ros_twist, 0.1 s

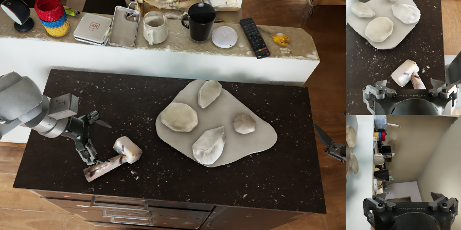R 379 -351 232, 77 60 24, -16 -18 97, 101. L 386 185 94, 2 -49 -87, -100 -3 0, 101. Camera 81 24 862, 45 -1 -89, -3 -100 0

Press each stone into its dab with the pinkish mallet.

right_twist: {linear: {x: 0.000, y: 0.000, z: 0.000}, angular: {x: 0.00, y: 0.00, z: 0.00}}
right_gripper: {position: 0.102}
left_twist: {linear: {x: -0.083, y: 0.147, z: -0.014}, angular: {x: 0.03, y: -0.04, z: 0.12}}
left_gripper: {position: 0.102}
